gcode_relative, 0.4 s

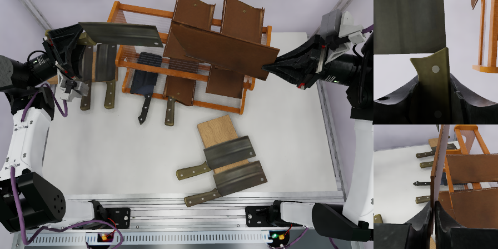R 334 -172 447, 31 95 -10, 95 -31 5, 5. L 463 268 387, 48 -87 10, 8 -7 -99, 32. Camera 56 15 885, 31 -2 -95, -1 -100 1

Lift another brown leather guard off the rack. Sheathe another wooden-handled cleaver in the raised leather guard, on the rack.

T1 G91 G1 X-3.6 Y5.8 Z2.4 A0.2 B-0.4 C1.0 S0.0
T2 G91 G1 X-0.6 Y-7.2 Z0.1 A0.4 B0.4 C-0.9 S0.0
